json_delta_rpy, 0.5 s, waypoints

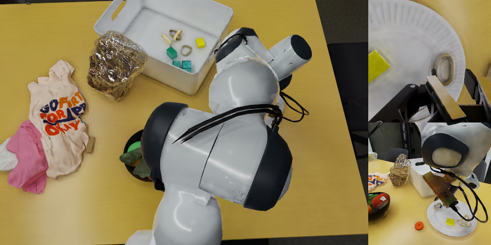R 484 -226 48, 15 34 -93, 40 84 38, 42. Camera -2 -5 1014, 40 -5 -92, -14 -99 0

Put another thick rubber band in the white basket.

{"arm": {"position": {"x": 2.4, "y": 4.7, "z": -21.9}, "rotation": {"roll": -0.6, "pitch": -0.4, "yaw": 0.3}, "grip": 0.49}}
